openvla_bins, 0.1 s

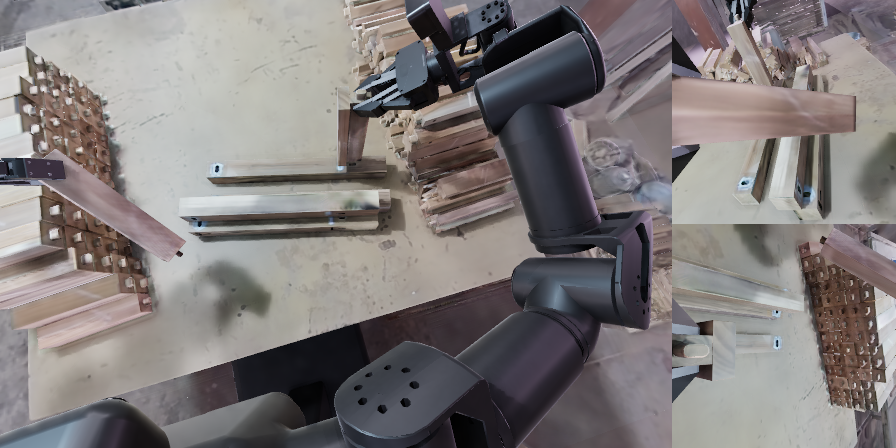R 48 -214 512, -81 17 56, -3 -97 24, 22. L -413 -75 426, 74 -12 66, -66 2 75, 45. Camera 725, 1 -25 -97

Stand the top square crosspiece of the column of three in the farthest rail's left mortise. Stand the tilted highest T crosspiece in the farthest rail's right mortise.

128 129 129 128 128 128 0 131 125 128 132 128 132 0
